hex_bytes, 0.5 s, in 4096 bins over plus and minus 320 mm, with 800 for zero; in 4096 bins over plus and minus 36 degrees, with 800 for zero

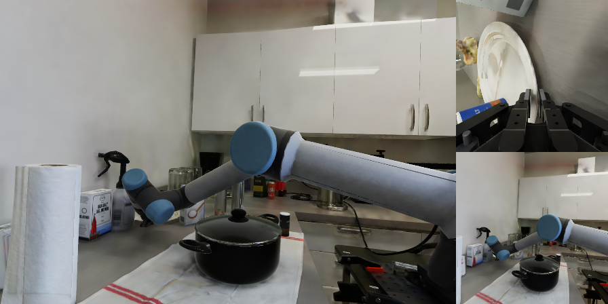R -308 292 917, -4 68 73, 4 73 -68, 10. Camera 320, 0 0 100, 100 -4 0

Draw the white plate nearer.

87E7FC7FC7FC6B86D1FFF
